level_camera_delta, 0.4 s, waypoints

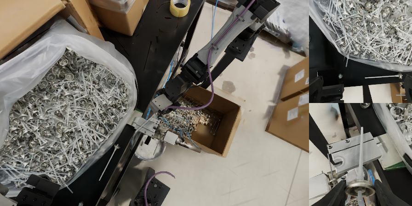R 10 708 134, -57 65 -51, -68 -2 73, 31. L -304 470 -122, -41 88 26, 52 -1 86, 90. Camera 783, 0 97 24, 100 0 0

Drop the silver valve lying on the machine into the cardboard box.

R633485593500480497489 L500500500
